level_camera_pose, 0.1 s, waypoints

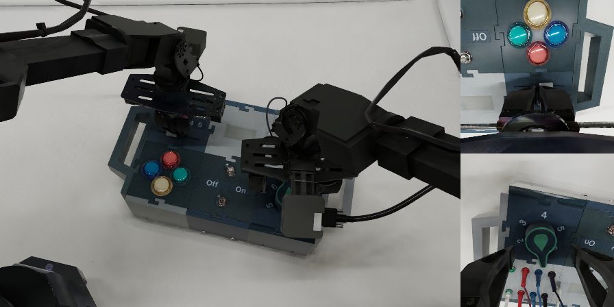R 89 614 266, -1 100 1, -100 -1 6, 67. L -84 640 378, 0 100 -1, -97 0 25, 0. Camera 741, 0 89 46, 100 0 0
R522653317499600501400499506067 L479660344500600499403500525000

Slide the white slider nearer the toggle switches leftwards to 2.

R522661315501600500400501498045 L478657345500600500403500525000
